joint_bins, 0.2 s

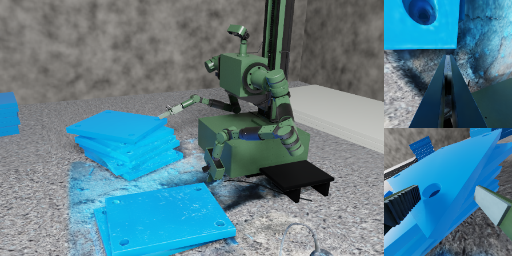R joints 70 -81 -74 -126 26 40 7, 397 -394 245, 93 1 -37, -11 -94 -31, 86. L joints 24 30 11 -124 -66 52 -66, 336 331 127, 6 -34 -94, -3 -94 34, 0. Camera 938 1742 965, -32 -88 -34, -94 34 0

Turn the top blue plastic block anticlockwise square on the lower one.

128 128 128 128 128 128 128 255 133 130 130 132 133 124 128 0
